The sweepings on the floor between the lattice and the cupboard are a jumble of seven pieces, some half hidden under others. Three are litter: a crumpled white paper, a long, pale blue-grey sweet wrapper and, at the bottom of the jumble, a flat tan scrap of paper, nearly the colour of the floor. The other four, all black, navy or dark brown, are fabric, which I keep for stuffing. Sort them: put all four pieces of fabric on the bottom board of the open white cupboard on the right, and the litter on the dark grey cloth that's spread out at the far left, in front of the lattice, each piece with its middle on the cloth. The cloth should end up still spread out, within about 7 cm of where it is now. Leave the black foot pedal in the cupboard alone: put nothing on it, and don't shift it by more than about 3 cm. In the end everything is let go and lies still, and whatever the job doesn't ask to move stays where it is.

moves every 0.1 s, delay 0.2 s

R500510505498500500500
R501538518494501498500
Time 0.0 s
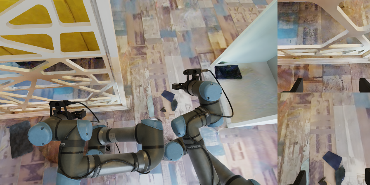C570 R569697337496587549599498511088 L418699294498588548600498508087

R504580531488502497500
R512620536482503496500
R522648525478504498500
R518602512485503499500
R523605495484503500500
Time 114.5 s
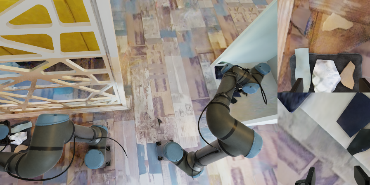C570 R685757355501600499577498437062 L297760265500600500536500407087

R426498523500491500500
R404499523500488500500
R386501518500486500500
R372504508501484500500
R363508494501483500500
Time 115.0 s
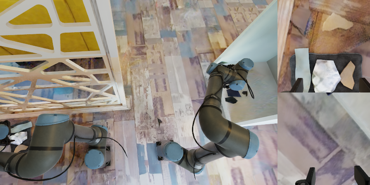C570 R652757363501600499585498448062 L297760265500600500536500407087

R362513478501482500500
R366519462500481500500
R376526447500480501500
R390532435500479501500
R407537426500480501500
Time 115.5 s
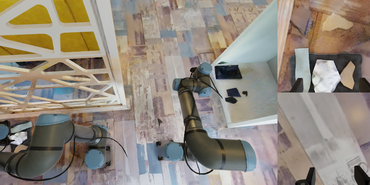C570 R591763350501600500597499474062 L297760265500600500536500407087

R425540423500481500500
R443543423500482500500
R459545428500483501500
R472544436500484501500
R482540446500487501500
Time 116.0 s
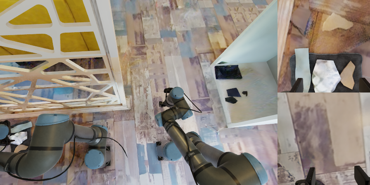C570 R559782316501600500600499504062 L297760265500600500536500407087

R490534457500489500500
R496526469500492500500
R498516482500495500500
R499507492
R500502498
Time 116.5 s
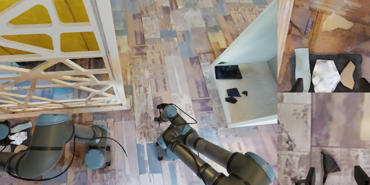C570 R555795298500600500598500519062 L297760265500600500536500407087

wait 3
R500502499
R500504498
R500505497
R499505497
R499504498
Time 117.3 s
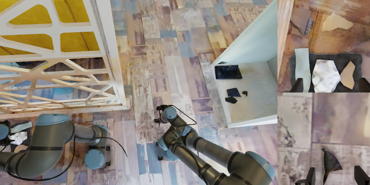C570 R555797296500600500598500520062 L297760265500600500536500407087

R499504499
R500504500
R500504500
R500503500
R500503500
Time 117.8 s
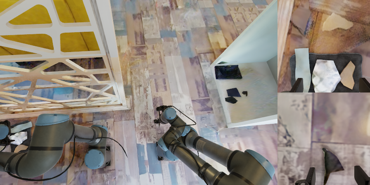C570 R555799296500600500598500520062 L297760265500600500536500407087

R500503500
R500503500
R500503499
R500503499
R500503500
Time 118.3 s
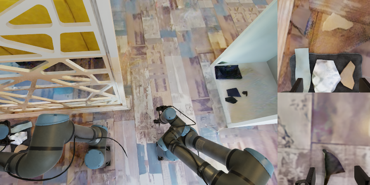C570 R555800296500600500598500520062 L297760265500600500536500407087

R500503500
R500503500
R501503499
R500502500
hold
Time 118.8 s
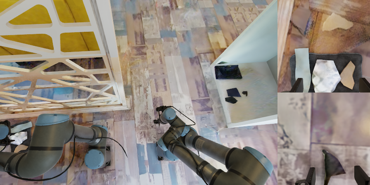C570 R555802296500600500598500520062 L297760265500600500536500407087

hold
hold
hold
R500500500500500500460
R500500500500500500460
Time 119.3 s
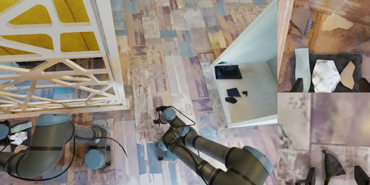C570 R555802296500600500598500520062 L297760265500600500536500407087

R500500500500500500460
R500500500500500500460
R500500500500500500464
R500500500500500500465
R500500500500500500465
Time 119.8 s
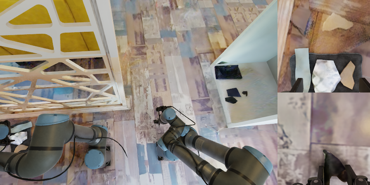C570 R555802296500600500598500520035 L297760265500600500536500407087

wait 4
R500494500
R500488500
R500483500
R500483500
R500483501
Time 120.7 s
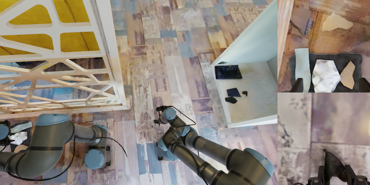C570 R555799296500600500598500520035 L297760265500600500536500407087

R500483501
R499483501
R499489500
R499495500
hold
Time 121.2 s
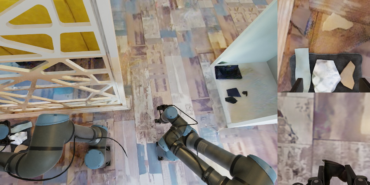C570 R555792296500600500598500520035 L297760265500600500536500407087

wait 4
R501498502500501500490
R502492508500504500490
R504484517500508500490
R508475527500513500490
R514468536500517499490
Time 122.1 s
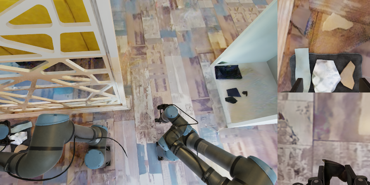C570 R555790297500600500598500518035 L297760265500600500536500407087

R521463545500521499490
R530461552500523499490
R542460558500526500490
R556460562500528499490
R570462563500530499490
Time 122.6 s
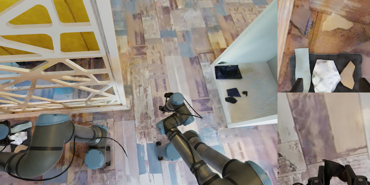C570 R563775316501600500599499488035 L297760265500600500536500407087

R585466561500531499490
R600471554500531500490
R614476544499531499490
R623481531499530499490
R628487518499529499490
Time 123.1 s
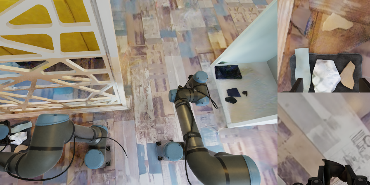C570 R598759343501600499583498444035 L297760265500600500536500407087

R628493503500528500490
R624497491500526500490
R614500480500523500490
R599502475499519500490
R582504473499516500490
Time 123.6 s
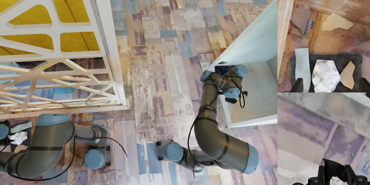C570 R654754349502600498552497414035 L297760265500600500536500407087

R561504476499512500490
R538503484500508500490
R517501492500503500490
R505501498
hold
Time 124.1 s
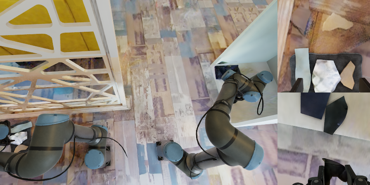C570 R684755340501600497533497406035 L297760265500600500536500407087

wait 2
R507501501500501500490
R525504505500503500490
R550509509501506500490
R573517509501509500490
R587525505501511501490
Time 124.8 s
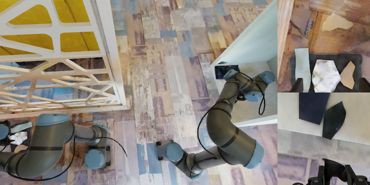C570 R689756341501600497531497405035 L297760265500600500536500407087

R594531498501512501490
R592537491502511501490
R582538485502510500490
R565534483501508500490
R541523487500506500490
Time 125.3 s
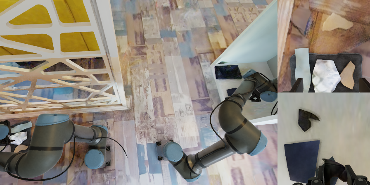C570 R732770341500600500514500401035 L297760265500600500536500407087

R518511493
R504504498
hold
hold
hold
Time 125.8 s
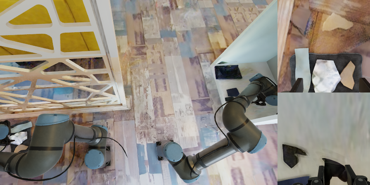C570 R742776338500600500509500400035 L297760265500600500536500407087

R500506499
R500512499
R501517500
R501517500
R500515500
R500513499
R500510499
R500507499
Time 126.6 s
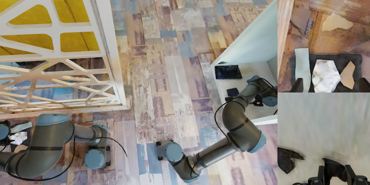C570 R742782338500600500508500400035 L297760265500600500536500407087

R499506500
R499504500500500501527
R499504500500500501527
R498504500500500501527
R499502500500500500520
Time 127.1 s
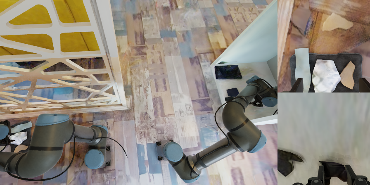C570 R742783338500600500508500400039 L297760265500600500536500407087

R500500500500500500508
hold
R501498500
hold
hold
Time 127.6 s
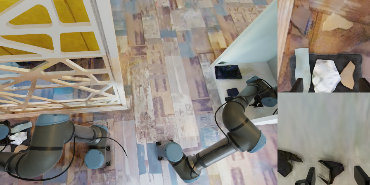C570 R742784338500600500508500400062 L297760265500600500536500407087

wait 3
R500494500
R500488500
R500483500
R500480501
R500479501
R500481501
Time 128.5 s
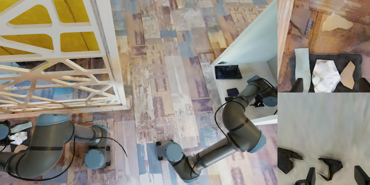C570 R742780338499600500508500400062 L297760265500600500536500407087

R501487501
R501493501
R500496501
R500497500
R500498500
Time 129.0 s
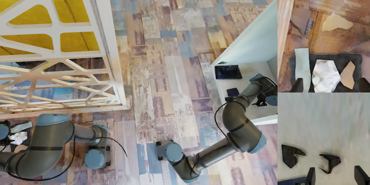C570 R742776338500600500508500400062 L297760265500600500536500407087

R500497501
R500497501
R500498501
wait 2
R493495501
R476483502
R452469502
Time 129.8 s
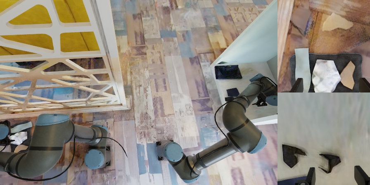C570 R742775338500600500508500400062 L297760265500600500536500407087

R434460499
R427461495
R433469492
R453481493
R477492496
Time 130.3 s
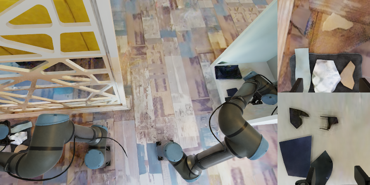C570 R715760336500600500508500400062 L297760265500600500536500407087

R494499499
hold
hold
hold
hold
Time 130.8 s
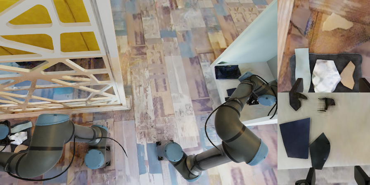C570 R710758335500600500508500400062 L297760265500600500536500407087

hold
hold
hold
hold
hold
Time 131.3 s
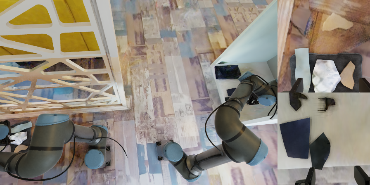C570 R710758335500600500508500400062 L297760265500600500536500407087

hold
hold
hold
hold
hold
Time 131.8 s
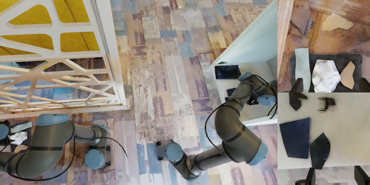C570 R710758335500600500508500400062 L297760265500600500536500407087

done
